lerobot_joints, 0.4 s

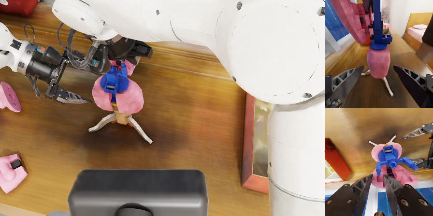R joints 49 -99 -42 -79 42 -6 66, 441 62 303, 25 -12 -96, 39 92 -2, 28. L joints -15 -45 55 -64 -87 -33 -76, 440 177 182, -16 -85 -50, -98 20 -2, 82. Camera 0 -25 854, 49 2 -87, 2 -100 -1
{"right_j1.pos": 49.4, "right_j2.pos": -98.9, "right_j3.pos": -41.7, "right_j4.pos": -78.6, "right_j5.pos": 42.5, "right_j6.pos": -5.9, "right_j7.pos": 65.8, "right_grip.pos": 35, "left_j1.pos": -15.2, "left_j2.pos": -45.4, "left_j3.pos": 55.4, "left_j4.pos": -63.7, "left_j5.pos": -87.4, "left_j6.pos": -33.3, "left_j7.pos": -76.2, "left_grip.pos": 99}

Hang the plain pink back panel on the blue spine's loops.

{"right_j1.pos": 50.2, "right_j2.pos": -98.9, "right_j3.pos": -41.0, "right_j4.pos": -79.8, "right_j5.pos": 42.7, "right_j6.pos": -4.9, "right_j7.pos": 65.6, "right_grip.pos": 0, "left_j1.pos": -15.2, "left_j2.pos": -45.4, "left_j3.pos": 55.4, "left_j4.pos": -63.7, "left_j5.pos": -87.4, "left_j6.pos": -33.3, "left_j7.pos": -76.2, "left_grip.pos": 100}
